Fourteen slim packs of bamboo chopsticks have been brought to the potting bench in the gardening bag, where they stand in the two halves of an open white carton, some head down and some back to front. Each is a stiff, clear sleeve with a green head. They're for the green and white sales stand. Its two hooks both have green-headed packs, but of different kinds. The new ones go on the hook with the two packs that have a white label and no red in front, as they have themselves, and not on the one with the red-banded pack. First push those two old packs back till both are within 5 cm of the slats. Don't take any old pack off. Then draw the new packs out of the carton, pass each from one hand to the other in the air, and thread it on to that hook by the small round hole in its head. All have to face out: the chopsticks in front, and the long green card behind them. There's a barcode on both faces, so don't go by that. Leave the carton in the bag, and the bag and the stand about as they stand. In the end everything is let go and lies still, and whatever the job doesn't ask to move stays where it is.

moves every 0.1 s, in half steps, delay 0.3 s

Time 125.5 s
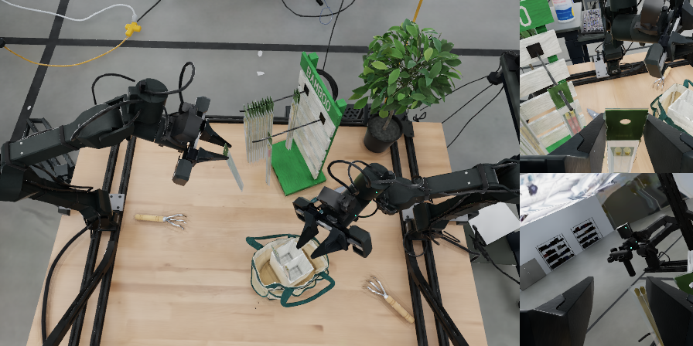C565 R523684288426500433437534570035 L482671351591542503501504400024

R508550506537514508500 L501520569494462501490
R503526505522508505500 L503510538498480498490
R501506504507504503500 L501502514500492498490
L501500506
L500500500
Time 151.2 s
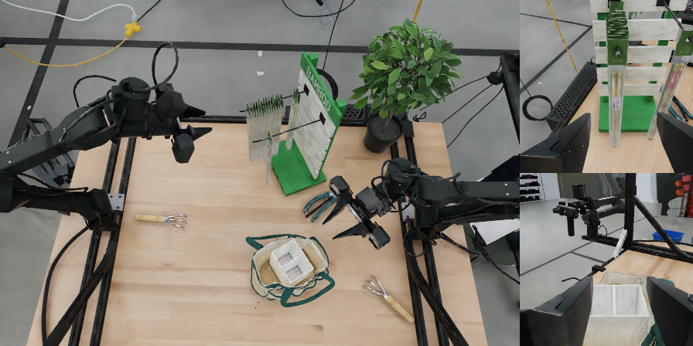C565 R539696304417513446446501584036 L468675366582546533538499407045

hold
hold
hold
hold
hold
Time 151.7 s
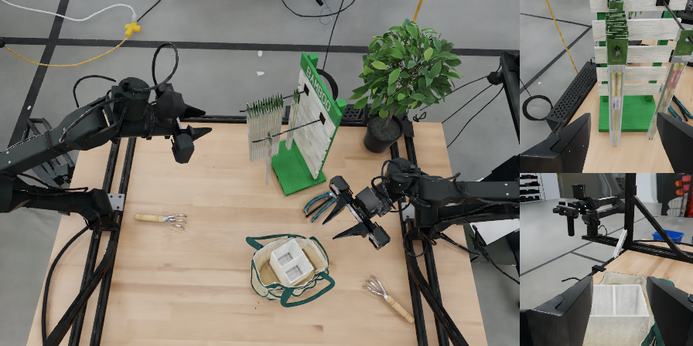C565 R539696304417513446446501584036 L468676366582546533538499407045

hold
hold
hold
hold
hold
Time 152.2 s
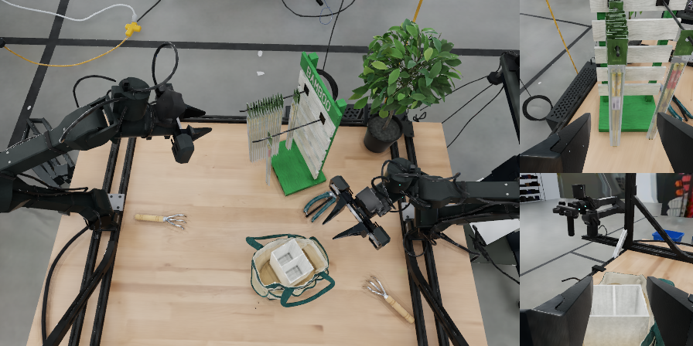C565 R539696304417513446446501584036 L468676365583546533538499407045

done
